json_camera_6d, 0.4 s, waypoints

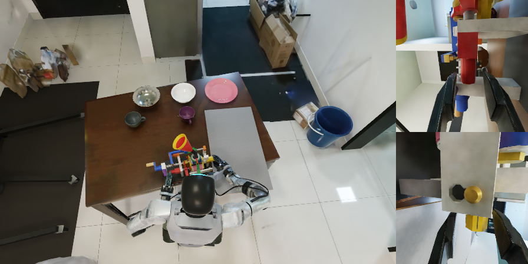R 88 149 1260, -57 -53 63, -6 -74 -68, 43. L -143 220 1200, 15 -90 41, -6 41 91, 33. Camera 1235, 0 -51 -86
{"right": {"position": [0.088, 0.149, 1.260], "rotation": [-0.822, 0.419, -0.387, -0.057, -0.735, -0.675], "gripper": 0.043}, "left": {"position": [-0.143, 0.220, 1.200], "rotation": [0.987, 0.161, -0.010, -0.057, 0.409, 0.911], "gripper": 0.033}}

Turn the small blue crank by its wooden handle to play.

{"right": {"position": [0.113, 0.152, 1.232], "rotation": [-0.847, 0.114, -0.519, 0.211, -0.824, -0.526], "gripper": 0.050}, "left": {"position": [-0.171, 0.277, 1.155], "rotation": [0.988, 0.152, -0.016, -0.047, 0.401, 0.915], "gripper": 0.038}}
